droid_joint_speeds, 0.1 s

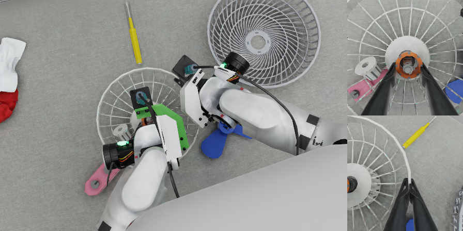R joints -46 -21 59 19 41 -10 29, 359 -43 82, 65 39 -65, 57 -82 8, 3. L joints -32 6 -45 6 -17 41 62, 302 31 76, 56 -7 -83, -8 -100 2, 30. Camera 159 37 797, 19 -6 -98, -32 -95 0

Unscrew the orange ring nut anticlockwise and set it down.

[0.00, 0.00, 0.00, 0.00, 0.00, 0.00, 0.00, 1.00, 0.12, -0.15, 0.34, -0.64, 0.73, -0.19, 0.93, 0.56]
